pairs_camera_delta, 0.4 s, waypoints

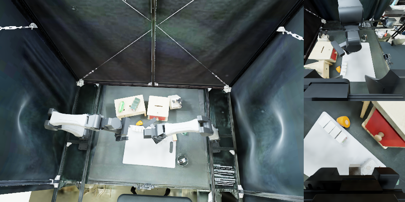R 53 267 1274, -9 21 97, 81 -56 19, 33. L -147 195 1131, 73 32 60, -9 92 -38, 74. Camera 1353, 0 -38 -92

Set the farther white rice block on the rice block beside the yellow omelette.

R: position x=+10 y=-9 z=-6 rotation rx=-0.6 ry=-2.2 rz=-3.3 grip=-33 | L: position x=+0 y=+0 z=+0 rotation rx=+0.0 ry=-0.1 rz=+0.0
